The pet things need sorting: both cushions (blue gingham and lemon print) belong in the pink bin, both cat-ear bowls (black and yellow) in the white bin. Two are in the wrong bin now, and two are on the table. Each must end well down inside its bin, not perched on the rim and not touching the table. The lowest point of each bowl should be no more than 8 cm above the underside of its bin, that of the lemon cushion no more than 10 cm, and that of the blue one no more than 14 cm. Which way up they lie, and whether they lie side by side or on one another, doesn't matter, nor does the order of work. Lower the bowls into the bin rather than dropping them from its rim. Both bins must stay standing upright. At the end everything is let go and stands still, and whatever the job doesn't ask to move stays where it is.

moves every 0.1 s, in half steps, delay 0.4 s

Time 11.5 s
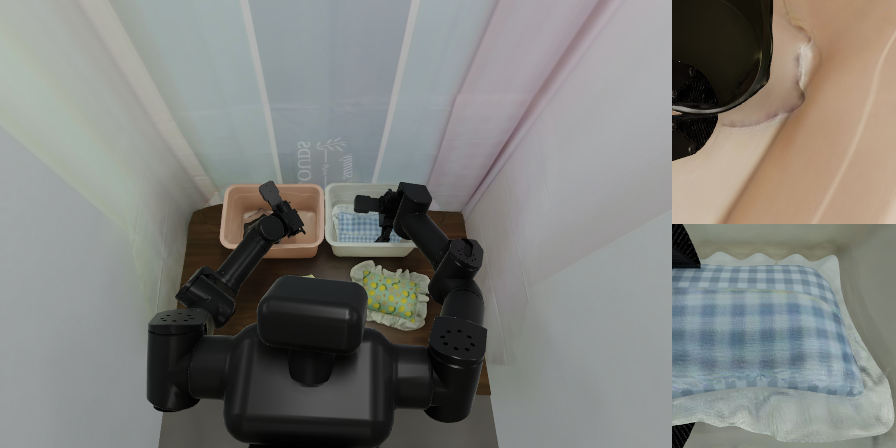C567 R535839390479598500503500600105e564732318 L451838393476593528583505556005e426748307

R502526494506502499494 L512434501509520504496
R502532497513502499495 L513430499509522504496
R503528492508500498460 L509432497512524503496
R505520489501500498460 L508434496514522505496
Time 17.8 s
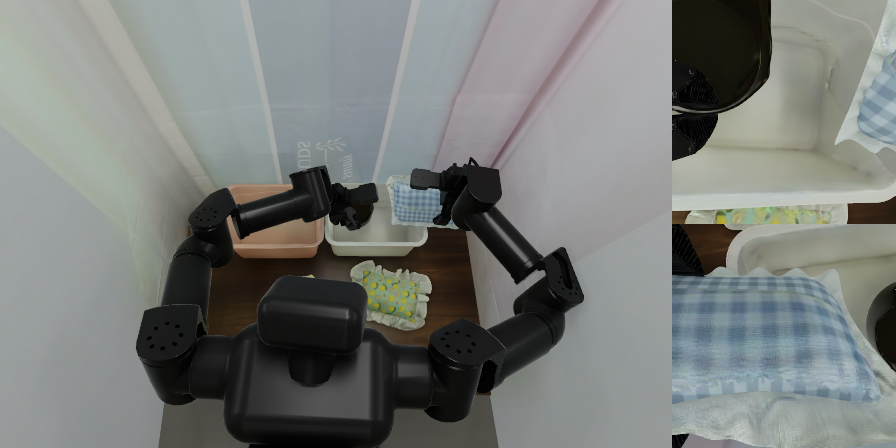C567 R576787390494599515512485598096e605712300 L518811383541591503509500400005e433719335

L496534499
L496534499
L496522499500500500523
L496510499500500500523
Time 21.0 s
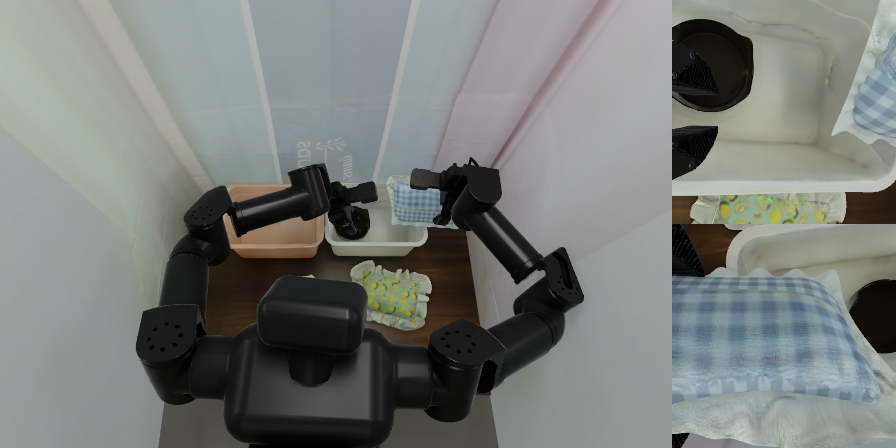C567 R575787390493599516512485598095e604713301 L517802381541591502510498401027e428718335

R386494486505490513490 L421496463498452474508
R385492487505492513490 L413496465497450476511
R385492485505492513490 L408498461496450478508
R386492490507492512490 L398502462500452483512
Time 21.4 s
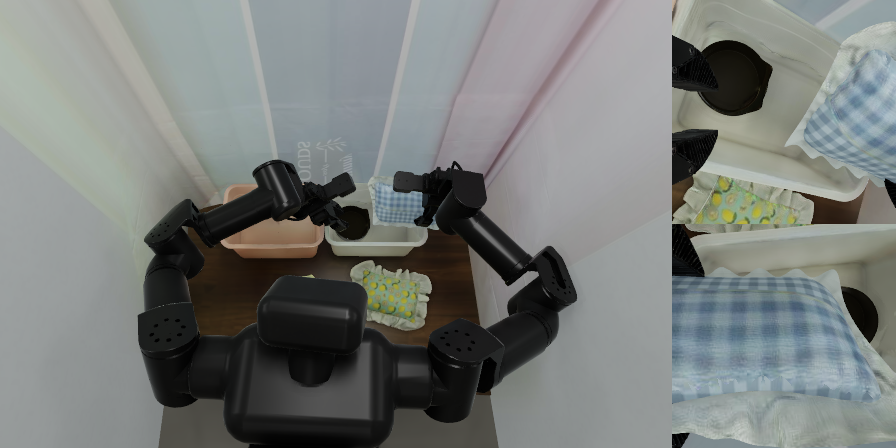C567 R561786389487597519510483598095e603715301 L507791380547587513532497405033e413723329

R386492493507492512490 L391506457499456487509
R385494495505490513490 L388512455496462495511
R387496496505490513490 L388514455497466501507
R388496501507490512490 L389516456498474506509
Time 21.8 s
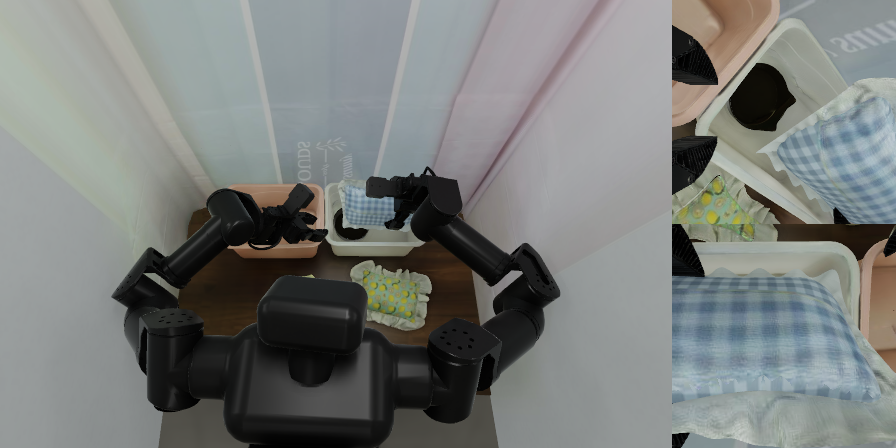C567 R536785387476595522506479598095e596721304 L487789372553578534565488425045e394738303

R387496503507490512490 L389520456497480512507
R389498507507490512490 L388520458497484515509
R391498511507490512490 L391520457496486517507
R392498513507490512490 L392520456496488517509
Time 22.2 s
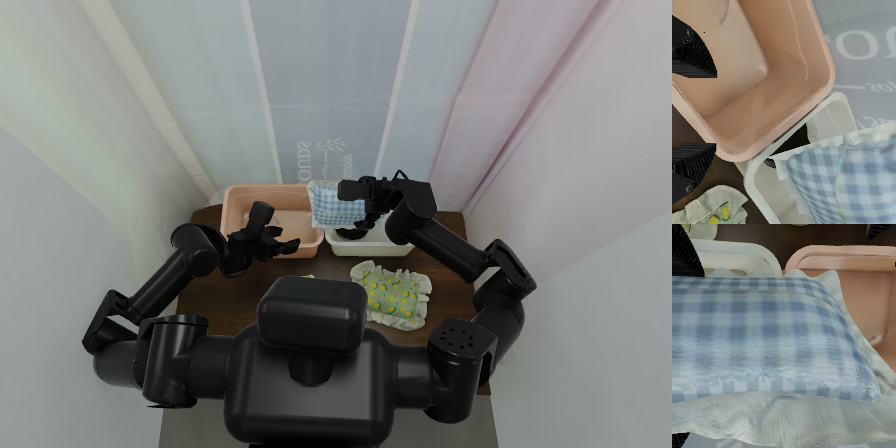C567 R512783386466591525502475597095e587727309 L464791364545576546582485445057e380737280

R391496515509490511490 L396518458496488517507
R391494515509490511490 L419516467497490515506
R390496512507490512490 L442512475498494511500
R401518515506492509490 L472504488
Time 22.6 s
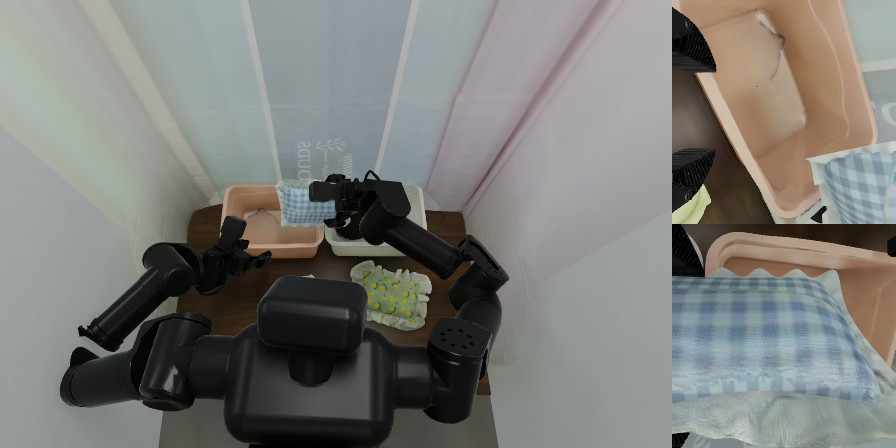C567 R489782388456586526498470595095e575732313 L442795356531581550589493456066e370726268

R409540513506492509490 L491500496
R449580504502496504490
R485608497
R503624495
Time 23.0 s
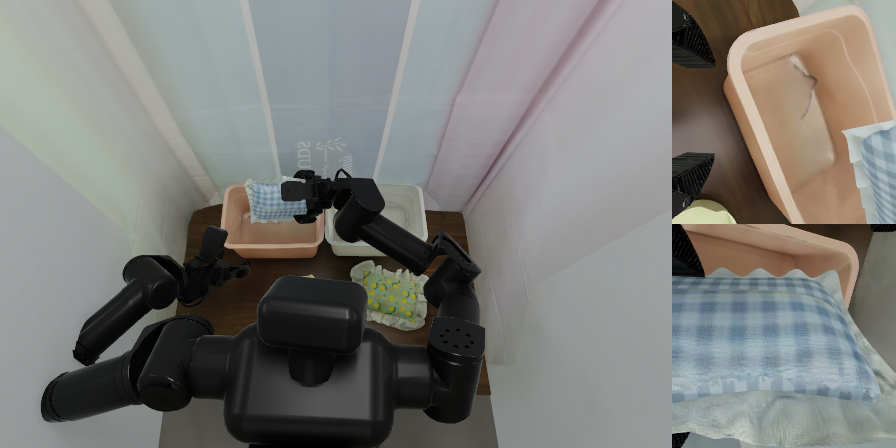C567 R467782392447580528495463593095e562735316 L427798351521584550592500461072e365717261

R502620494e478510493
R503608492e477504499
R507596497
R503568499
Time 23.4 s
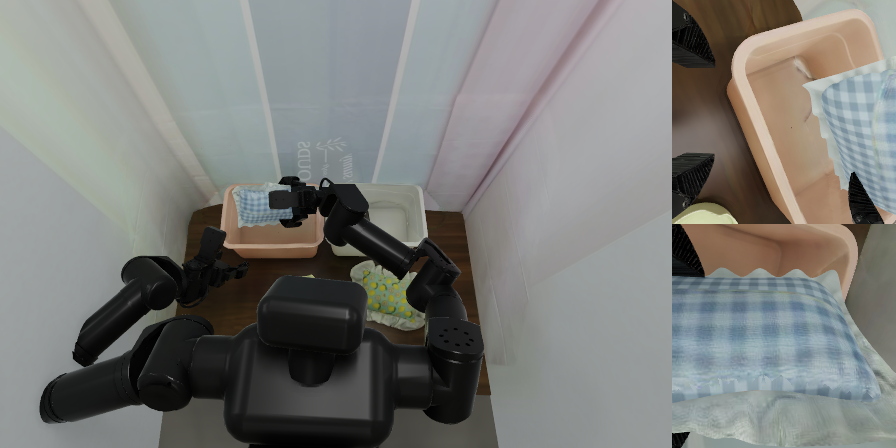C567 R457797394443577529494461592095e552738315 L426798350521584549592500461073e365716260

R502552497
R502540497
R502536497
R502524497500498500514
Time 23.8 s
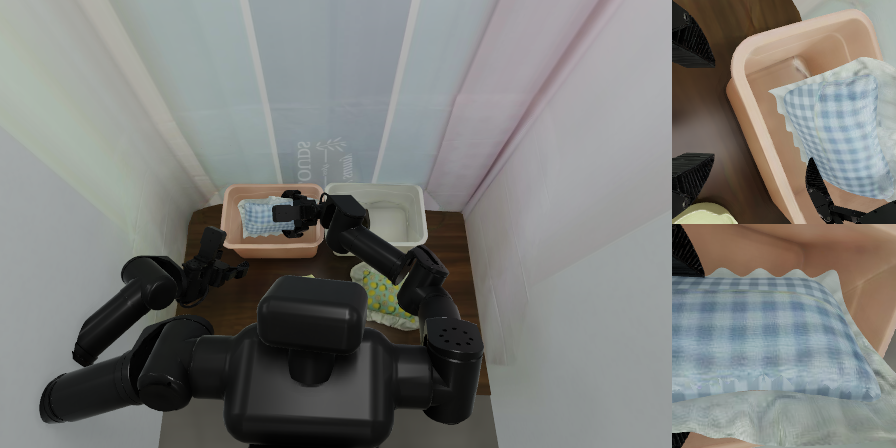C567 R457815394443577529494461592095e548739314 L426798350521584550592500461073e365716260

R499512497500498500511
R500504500500500500509e503492509
R498500499500500500505e503492509
R506500502
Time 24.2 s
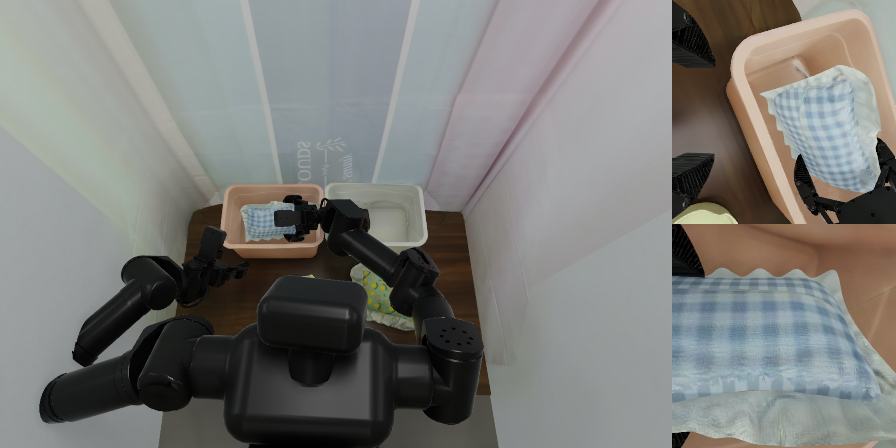C567 R457824393444577529494461592095e543739314 L426798350521584550592500461073e365716260

R504502501
hold
hold
R502480501
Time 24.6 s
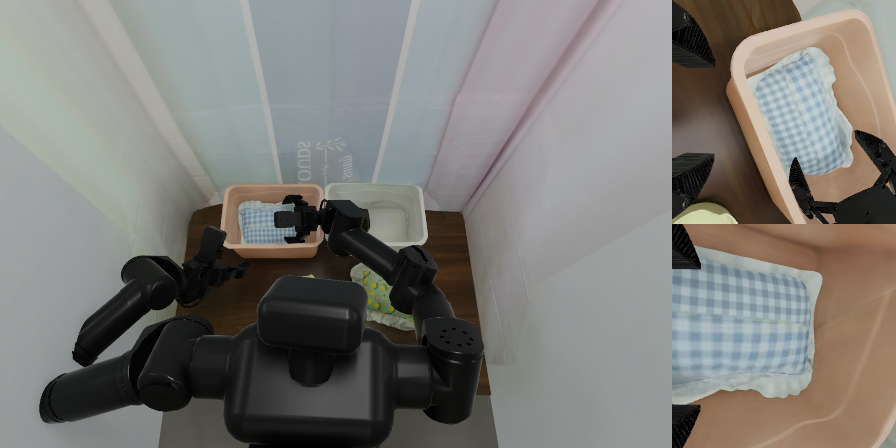C567 R457825393443577528494461592105e543738315 L426798350521584550592500461073e365716260

R502458501
R499428502
R498410503
R495394504
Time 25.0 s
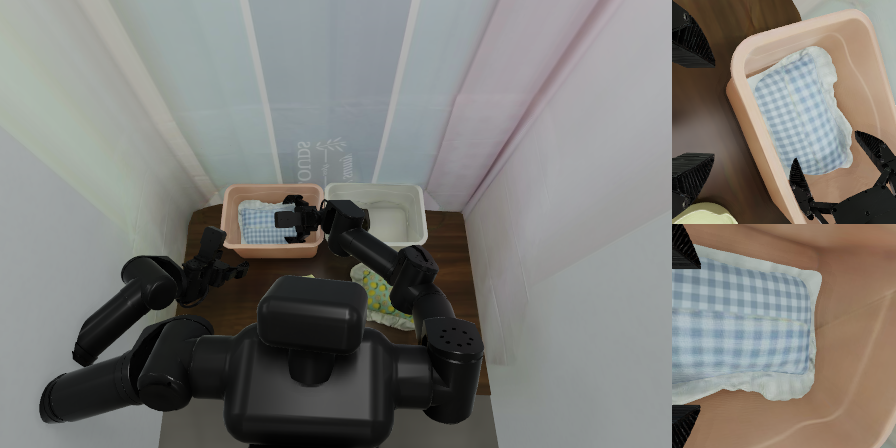C567 R457825393443577528494461592105e544738315 L426798350521584550592500461073e365716260

R495386504
R500384493501498498500
R505388482e540466523
R514432444499494494487e548478508
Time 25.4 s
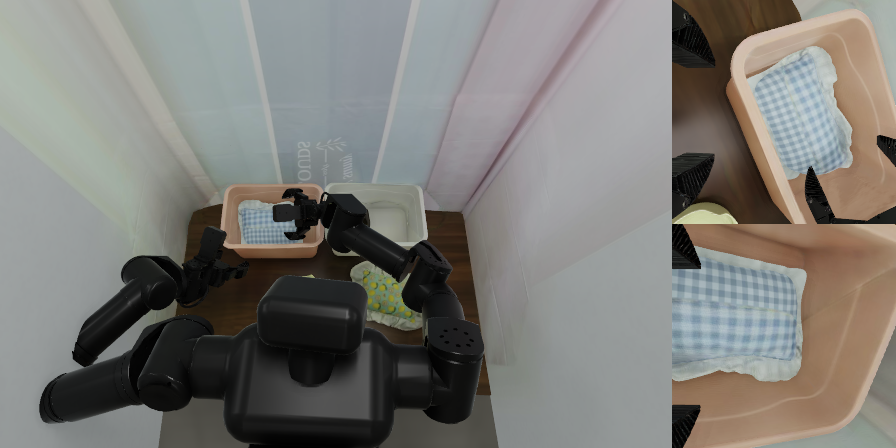C567 R458814393444578528493462592105e550738316 L426798350521584550592500461073e365716260

R527476410496492488487
R532506389493490486478 L508498517500496500500
R530510388493490486483 L517496536497494501500
R531514390493490486479 L528492562497490501496
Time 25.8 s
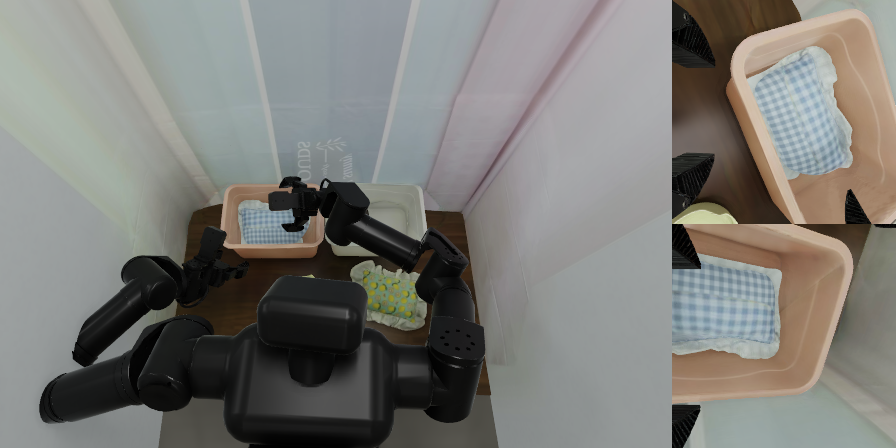C567 R458792391444578527493463593105e558733319 L426798350521584550592500461073e365716260

R530514388493490486486 L534488581497488501500
R533522392493490486480 L542484591497486501493
R530528392493490486485 L544482595497486501494
R532542396491490484485 L547482595497488498492
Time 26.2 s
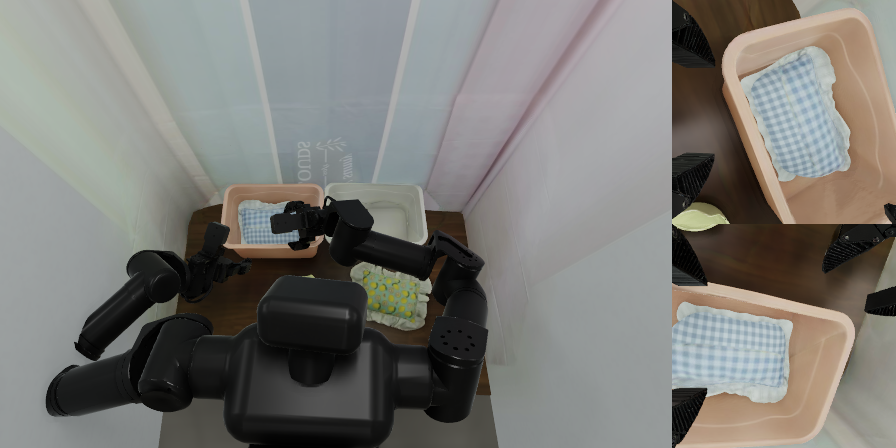C567 R466790369452585521484468593081e567732317 L428798354518585548593500464072e367721266

R530554399491490484491 L542484594496486499494
R530568407491490484490 L542486591497486501493
R526574411490490483493 L545486591497488501495
R529576418490492483491 L540488583494488501493
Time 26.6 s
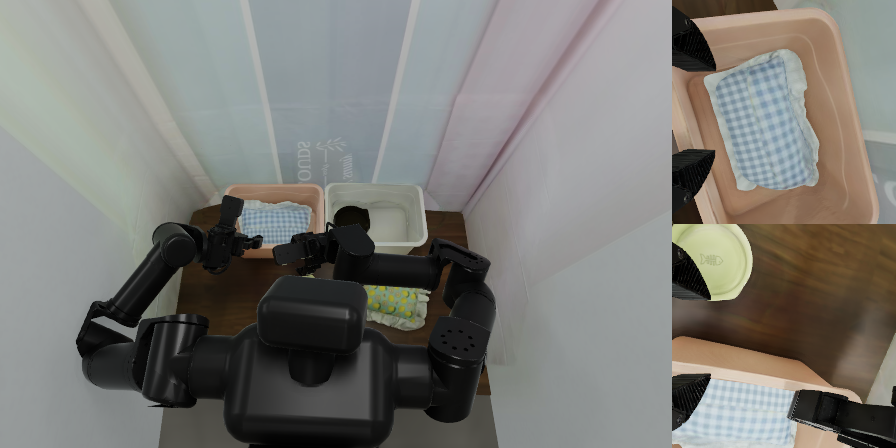C567 R472795348460591514475474593061e572733314 L436796371513587547597500474066e379735282

R526574423491492484493 L538486579494488501495
R520560439495494487494 L529490561497490501495
R513542456497494491500 L521492541498494499500
R507520478 L508496520
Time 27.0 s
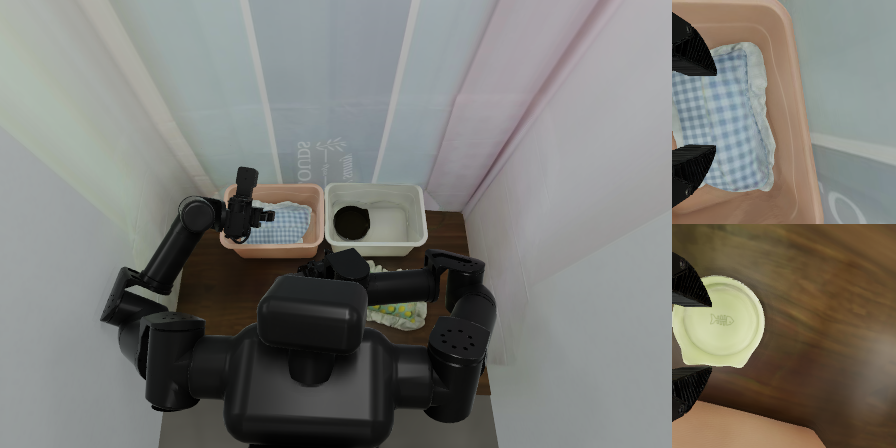C567 R478808331470595506467483593049e572735312 L444794389507589545599500484058e393739300

R503508492e502508489 L503496509
Re502508489
R501502496
hold
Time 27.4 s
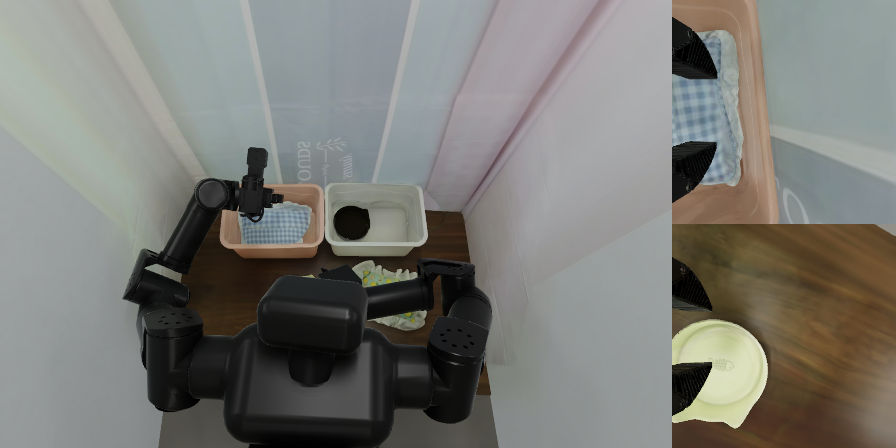C567 R481818321477597502462489592043e570738310 L449793399505590543599499490054e401738310

hold
hold
hold
hold
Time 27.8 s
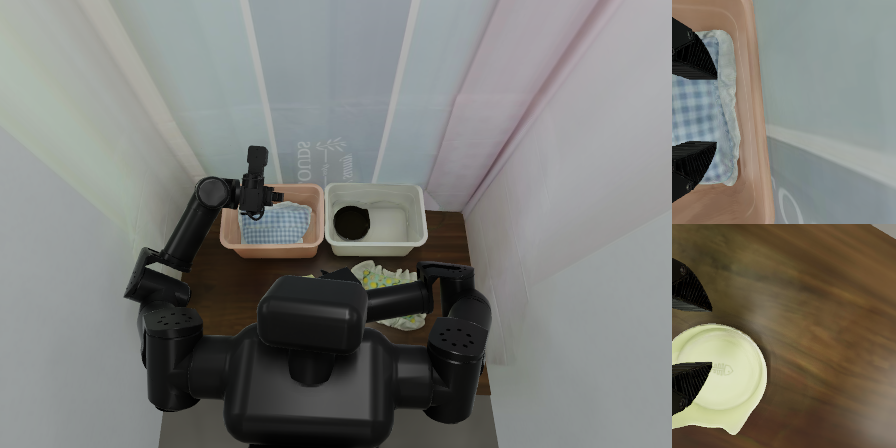C567 R481819320478597502461490592043e570739308 L449792400505590543600499490053e402738311

R501520498 L498524506499498502500
R502540497499502502500 L498546513496494502500
R506552495 L501562513494492501500
R507554493 L500566517496492499500
R506550495 L499566516494494501500
R503540495 L499566516494494501500
R502534497 L502568518496492499500
R499528497 L500562514494492501500
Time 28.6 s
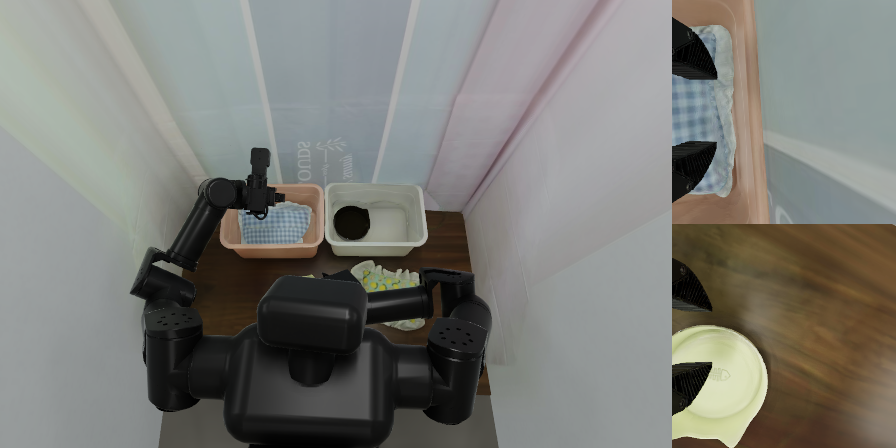C567 R481825319477597502462489592043e570741306 L449800402502591542600500494053e405739312

R501528498499500502460 L499558512494496501500
R498530499499500502460 L499554512
R501520498500502500468 L497548505
R501508498500502500487 L499540502
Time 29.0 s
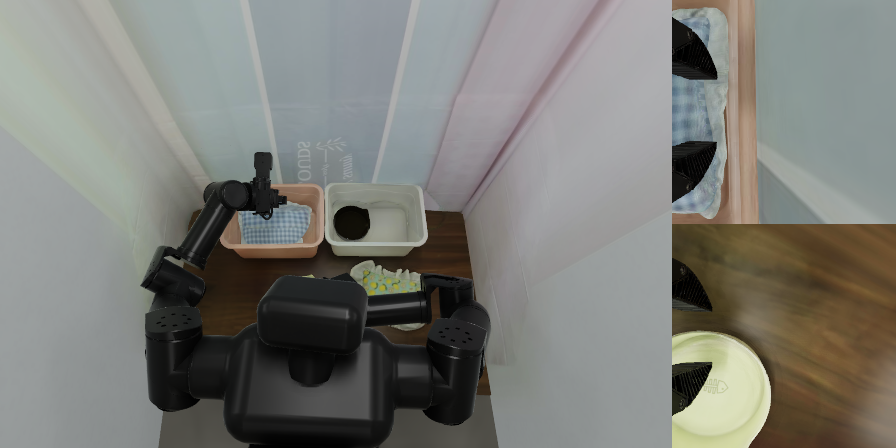C567 R482834319477597502462490592043e570743302 L449815406500592539600501499053e411738316

L501526496
L500516486
R500490500 L500512468
R500478500 L499510456
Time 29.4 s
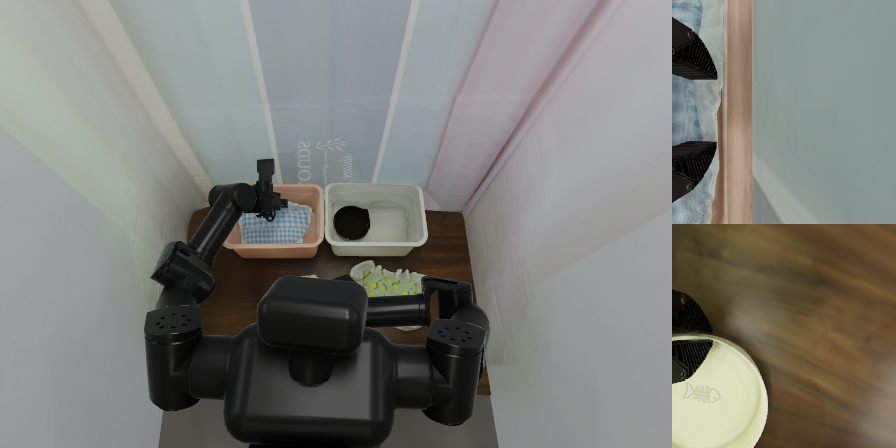C567 R482839319476597502463489592004e569745301 L448826408499593537600501501053e415738318

R501460503 L501492460
R501448506 L500476468
R500440507 L500438486
R500436507 L501410496
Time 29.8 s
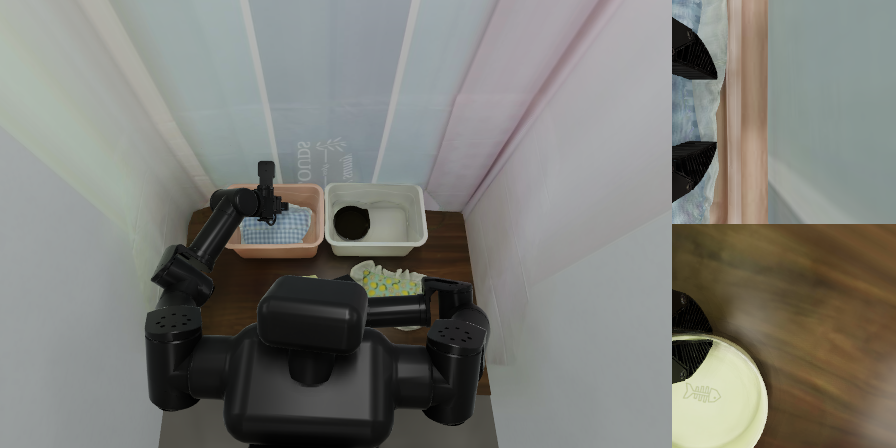C567 R483838318477597501463490592004e570744301 L449828406499592538600501501053e414739316

R498448506 L502414504
R499466504 L502440501
R501478503 L498456499e502504497
R501482503 L500464500e505504496
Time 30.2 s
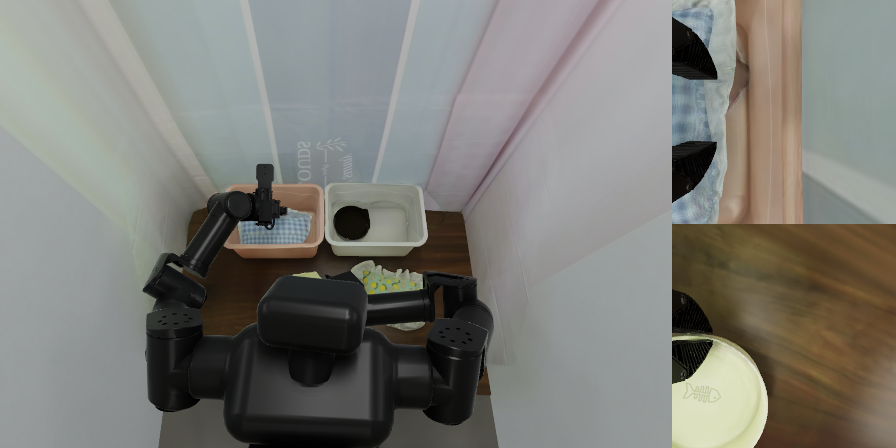C567 R483828319477597501464490593004e571742303 L448819400498593536600502501053e410741312

R501486503 L503472499
R501490503 L503484499
R501492503 L503486499
R499492502 L503484499
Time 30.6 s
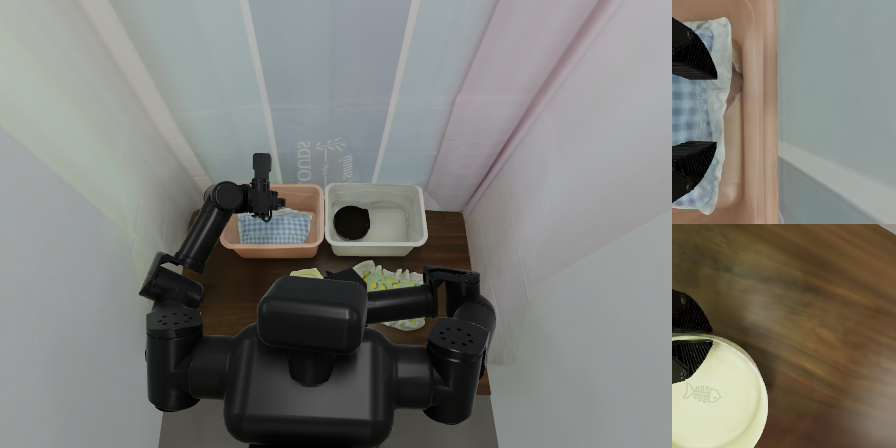C567 R483821319476597501463490592004e572740306 L448807400498593537600502500053e409741312

R500490500 L502482501
R500490500 L502482501
R501492503 L502482501
R501492503 L502484501
